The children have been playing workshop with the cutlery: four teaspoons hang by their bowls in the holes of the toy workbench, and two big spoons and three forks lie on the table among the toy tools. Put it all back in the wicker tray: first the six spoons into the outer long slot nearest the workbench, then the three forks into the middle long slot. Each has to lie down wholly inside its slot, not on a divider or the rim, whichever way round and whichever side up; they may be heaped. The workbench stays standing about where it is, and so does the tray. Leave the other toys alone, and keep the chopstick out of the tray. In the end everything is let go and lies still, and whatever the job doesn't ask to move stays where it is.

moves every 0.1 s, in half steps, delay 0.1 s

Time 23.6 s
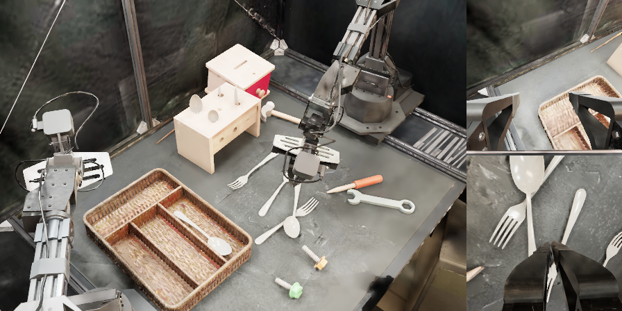C543 R534707446479597487403481517000 L419671426478564574404500471059

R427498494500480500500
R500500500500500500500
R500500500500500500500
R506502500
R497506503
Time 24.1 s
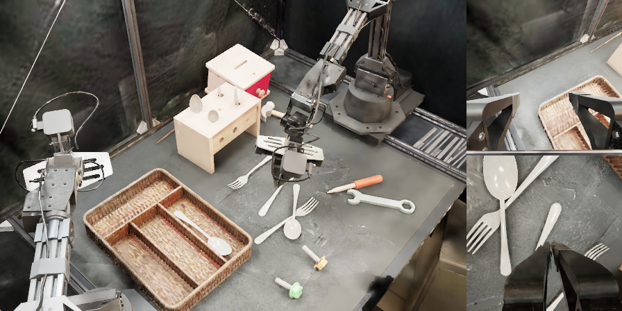C543 R527705445479596484402480507000 L419671426478564574404500471059

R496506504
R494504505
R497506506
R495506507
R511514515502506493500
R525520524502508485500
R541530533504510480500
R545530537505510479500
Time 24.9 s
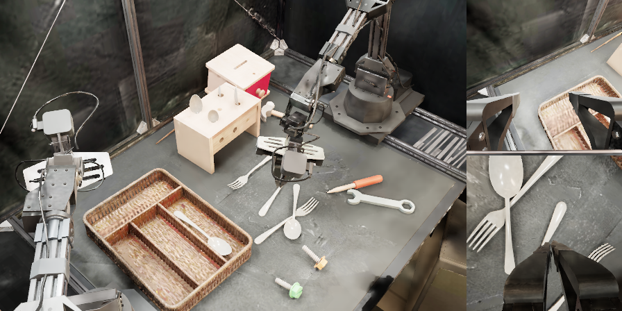C543 R528707446483597484402484508000 L419671426478564574404500471059

R541526533503508483500
R534520528503508486531
R529516525503506489531
R526514522503504489522
R522512521502504490500
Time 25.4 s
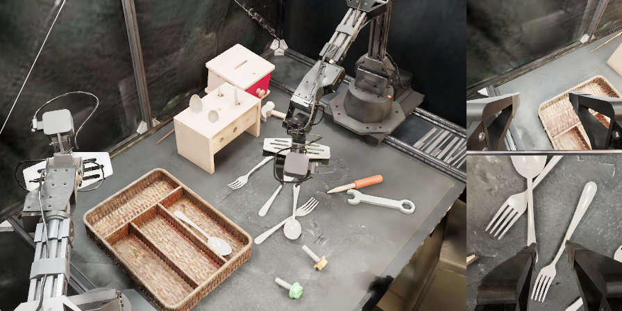C543 R535711450493599487401494513028 L419671426478564574404500471059

R521512519503504492500
R519512521502504493500
R519512521503504492500
R518510516502504493500
R514508515
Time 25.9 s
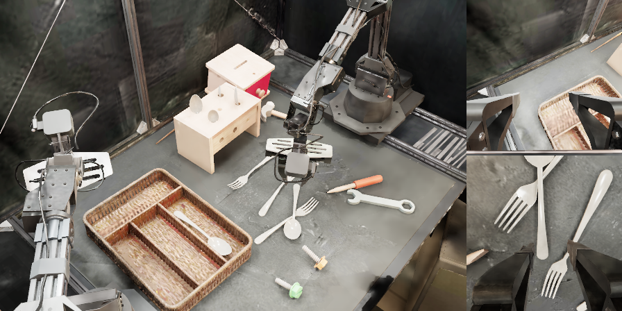C543 R538712453497599487401499516030 L419671426478564574404500471059

R510504510
R507504510
R507504510
R507504510
R507504510
R504502507
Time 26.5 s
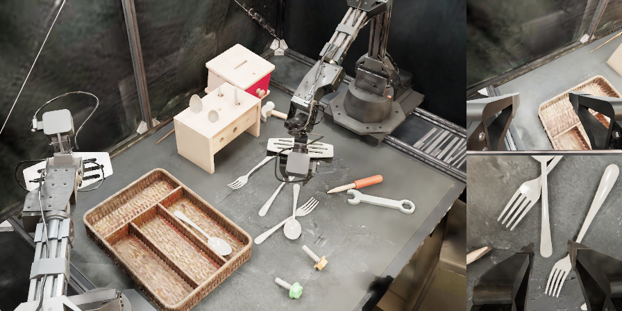C543 R539713454499599488401501517030 L419671426478564574404500471059

R503502503
hold
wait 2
R501522499
R503546497
R503560497
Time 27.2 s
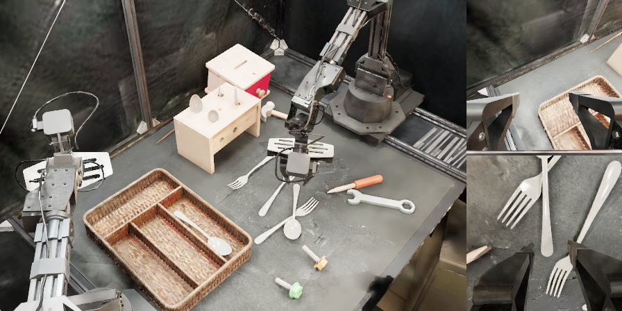C543 R540715454498599487401500517030 L419671426478564574404500471059

R504562499
R504550499
R506540500
R506528500
R506520500
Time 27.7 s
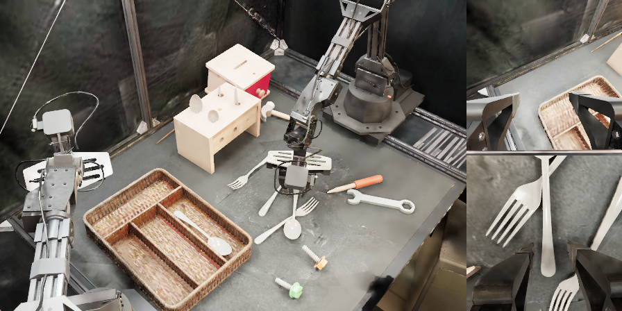C543 R539724454498599487401500517030 L419671426478564574404500471059

R506514500
R506512500
R506510500
R506510500
R504508499501500499470
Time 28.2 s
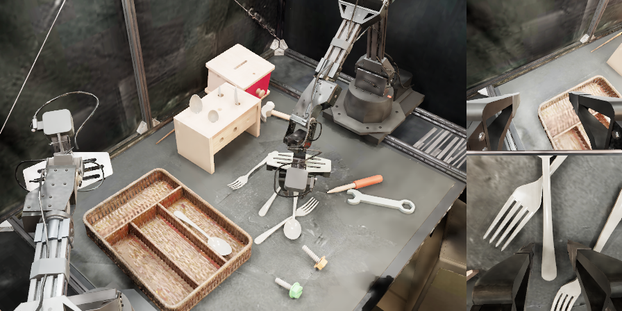C543 R540725454498599487402501517030 L419671426478564574404500471059

R503506500501500499470
R504506502501500499483
R503506500501500499488
R503506500501500499488
R504506502501500499488
R504492502
R504480502
